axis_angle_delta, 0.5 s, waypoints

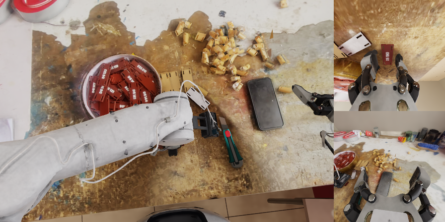R 462 -341 225, 93 27 -24, 27 -96 -3, 120. L 390 -4 12, 0 -1 -100, -100 1 0, 46. Camera 239 27 820, 29 -3 -96, -12 -99 0

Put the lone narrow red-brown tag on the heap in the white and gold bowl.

left position: -0.3 0.2 0.0; rotation: 0.44 0.34 -0.83 0.5; gripper: 3.1
